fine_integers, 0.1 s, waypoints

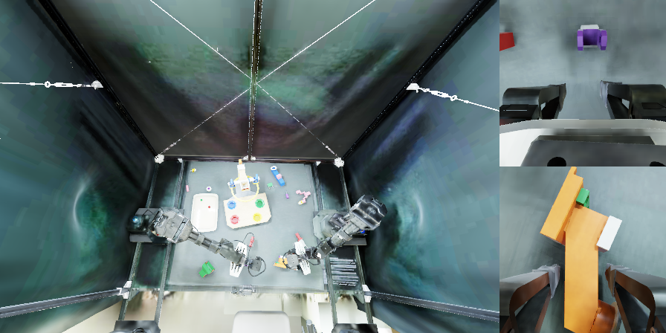R -171 -219 23, -10 53 -84, 97 23 3, 42. L -170 56 31, 0 0 -100, -97 26 0, 37. Camera -218 19 1240, 44 -2 -90, 1 -100 2
-17070,-21887,2332,-16445,-21025,-5128,4209,-17003,5630,3124,19145,-24905,-17,3651

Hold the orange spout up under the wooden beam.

-17143,-21881,2436,-16492,-20918,-5044,0,-17042,5644,3102,19125,-24950,-23,3730
